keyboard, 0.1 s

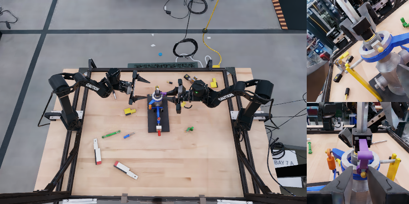R 47 897 429, -97 20 11, 11 1 99, 17. L -53 896 466, 98 15 -11, -18 64 -74, 79. Camera 1023, -2 92 40, 100 2 0

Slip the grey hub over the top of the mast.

R> d7 r2 z13
